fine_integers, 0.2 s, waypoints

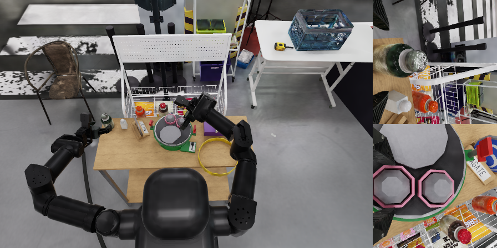R 615 -27 201, 14 40 -90, 94 -33 0, 67. L 626 451 195, 81 -16 -57, -19 -98 0, 93. Camera -147 -31 1361, 54 -1 -84, -2 -100 1
61474,-2686,20061,-23223,-16401,-5195,6731,62601,45067,19550,26959,-2555,14095,9268

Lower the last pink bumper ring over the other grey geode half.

61433,-2796,19884,-23268,-16356,-5178,8032,62598,45064,19542,26951,-2528,14105,9190
